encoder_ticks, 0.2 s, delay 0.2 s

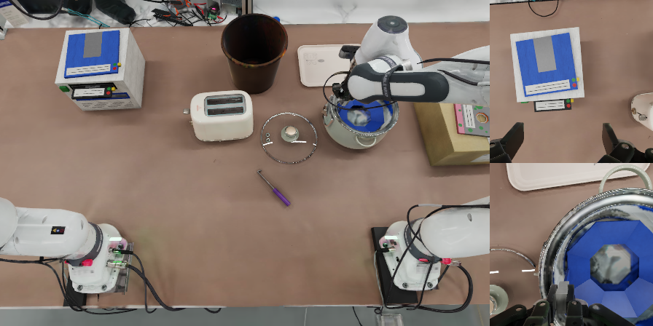R joints 11 0 10 -136 0 139 28, 469 -335 172, 2 1 -100, -7 -100 -1, 13. L joints -3 -1 -3 -87 3 93 -3, 572 491 513, 12 4 -99, -3 -100 -4, 85. Camera -94 17 1061, 35 0 -94, -1 -100 -1
2178,2052,2162,503,2043,3632,2363,13,2009,2031,2011,1053,2083,3110,2011,85

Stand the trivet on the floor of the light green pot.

2178,2052,2162,503,2043,3632,2363,45,2009,2031,2011,1053,2083,3110,2011,85
